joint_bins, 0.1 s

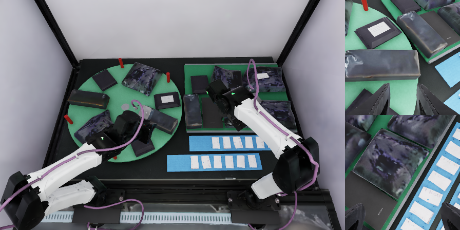R joints 30 86 74 -70 34 86, 294 -244 192, 39 -43 -81, -83 -54 -11, 75. L joints -41 59 37 -14 -5 -11, 254 99 176, 65 -47 -59, -51 -85 11, 26. Camera -166 -7 965, 51 2 -86, 2 -100 -2

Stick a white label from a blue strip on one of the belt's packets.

127 131 132 124 120 135 216 123 135 131 129 129 130 54
